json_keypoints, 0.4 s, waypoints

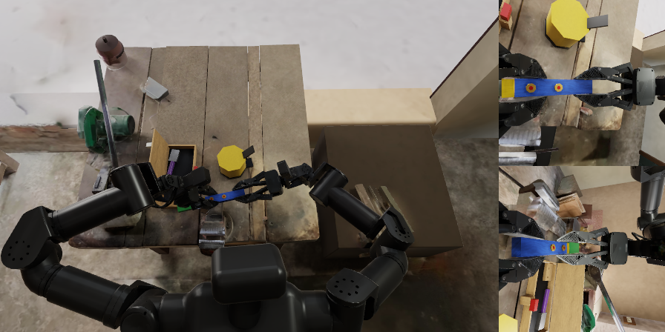R 381 29 202, -21 95 -21, 98 21 0, 28. L 363 110 208, 12 -54 -84, -98 -22 0, 28. Camera 17 -13 1265, 41 0 -91, -1 -100 0
{"right": {"points": [406.2, -85.3, 227.1, 357.7, 24.2, 201.8, 404.4, 34.4, 201.8]}, "left": {"points": [348.7, 174.5, 308.5, 339.7, 105.0, 208.2, 386.5, 115.6, 208.2]}}

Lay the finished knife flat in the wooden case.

{"right": {"points": [406.3, -85.1, 227.3, 349.2, 22.5, 202.0, 413.4, 36.5, 202.1]}, "left": {"points": [348.5, 174.7, 308.1, 353.1, 108.2, 207.8, 372.6, 112.6, 207.7]}}
